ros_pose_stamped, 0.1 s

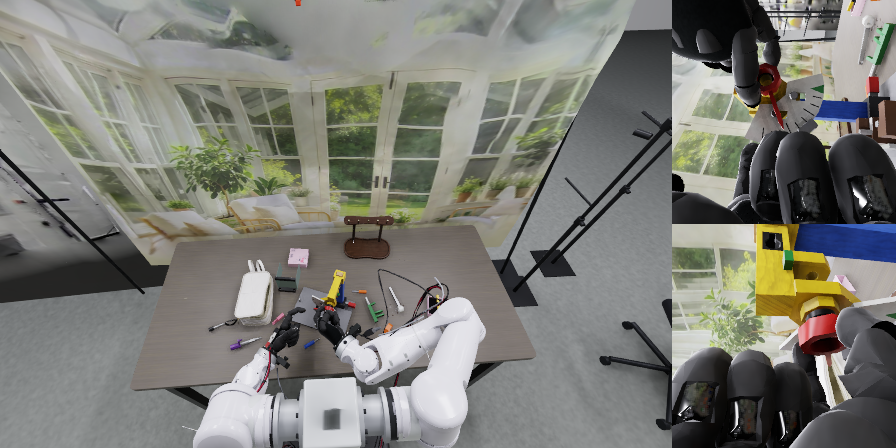R 371 4 222, 86 -14 -48, -34 -87 -35, 32, tips -21 -128 208, -8 -164 200, -10 -118 108, 4 -116 106, 15 -113 97. L 322 95 215, 6 -82 57, 90 -20 -38, 73, tips -47 115 200, -28 198 196, -8 128 111, 4 125 96, 20 119 86. Camera -103 -8 1268, 65 -3 -76, -5 -100 -1
right_pose: {position: {x: 0.3712, y: 0.0038, z: 0.2217}, orientation: {x: -0.826, y: 0.244, z: -0.505, w: 0.064}}
right_gripper: {position: 0.0325}
right_thumb: {thumb_x: -0.0213, thumb_y: -0.1276, thumb_z: 0.2076}
right_index: {index_x: -0.0083, index_y: -0.1645, index_z: 0.2005}
right_middle: {middle_x: -0.0098, middle_y: -0.1176, middle_z: 0.1080}
right_ring: {ring_x: 0.0042, ring_y: -0.1155, ring_z: 0.1065}
right_little: {little_x: 0.0152, little_y: -0.1127, little_z: 0.0966}
left_pose: {position: {x: 0.3221, y: 0.0952, z: 0.2148}, orientation: {x: 0.225, y: 0.405, z: -0.741, w: 0.487}}
left_gripper: {position: 0.0731}
left_thumb: {thumb_x: -0.0468, thumb_y: 0.1152, thumb_z: 0.1999}
left_index: {index_x: -0.0277, index_y: 0.1979, index_z: 0.1962}
left_middle: {middle_x: -0.0079, middle_y: 0.1284, middle_z: 0.1112}
left_ring: {ring_x: 0.0043, ring_y: 0.1249, ring_z: 0.0963}
left_little: {little_x: 0.0203, little_y: 0.1187, little_z: 0.0862}

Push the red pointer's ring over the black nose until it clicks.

right_pose: {position: {x: 0.3731, y: 0.0030, z: 0.2217}, orientation: {x: -0.825, y: 0.245, z: -0.505, w: 0.064}}
right_gripper: {position: 0.0000}
right_thumb: {thumb_x: -0.0214, thumb_y: -0.1277, thumb_z: 0.2076}
right_index: {index_x: -0.0084, index_y: -0.1646, index_z: 0.2005}
right_middle: {middle_x: -0.0097, middle_y: -0.1176, middle_z: 0.1081}
right_little: {little_x: 0.0151, little_y: -0.1128, little_z: 0.0964}
left_pose: {position: {x: 0.3221, y: 0.0951, z: 0.2150}, orientation: {x: 0.225, y: 0.406, z: -0.740, w: 0.487}}
left_gripper: {position: 0.0753}
left_thumb: {thumb_x: -0.0465, thumb_y: 0.1154, thumb_z: 0.1999}
left_index: {index_x: -0.0275, index_y: 0.1977, index_z: 0.1962}
left_middle: {middle_x: -0.0080, middle_y: 0.1285, middle_z: 0.1111}
